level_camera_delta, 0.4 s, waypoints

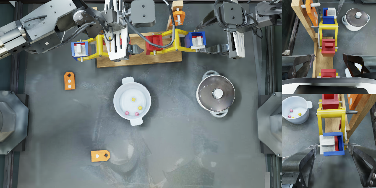R 158 693 234, -77 64 -6, -7 0 100, 58. L -15 639 220, 55 83 5, 8 0 -100, 59. Camera 857, -1 99 12, 100 1 0

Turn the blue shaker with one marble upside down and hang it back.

R500500500500500500501 L503507502500500500501
